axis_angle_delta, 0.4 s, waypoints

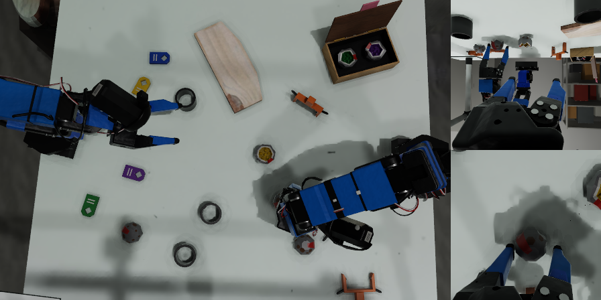R -95 -111 24, 0 -1 -100, 97 -26 0, 45. L 3 103 123, -2 -90 -44, 100 -2 -1, 49. Camera -118 1 722, 16 2 -99, 12 -99 0

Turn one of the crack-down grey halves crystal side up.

right position: 0.1 0.3 -1.2; rotation: 0.90 0.44 0.03 0.2; gripper: 4.6
left position: 0.0 0.0 0.0; rotation: 0.02 -0.28 0.96 0.4; gripper: 5.0
